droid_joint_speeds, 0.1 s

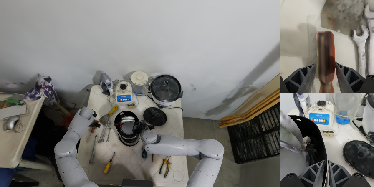R joints -16 -52 -11 -117 109 6 -62, 448 4 235, 68 24 -70, 30 -95 -3, 5. L joints 26 -49 6 -44 -63 55 -26, 469 370 40, 2 -1 -100, -33 -94 0, 29. Camera 61 -3 1344, 49 1 -87, 4 -100 1

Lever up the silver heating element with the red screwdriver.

[0.00, 0.00, 0.00, 0.00, 0.00, 0.00, 0.00, 1.00, -0.15, -0.12, 0.52, 0.15, -0.38, -0.18, 0.03, 1.00]
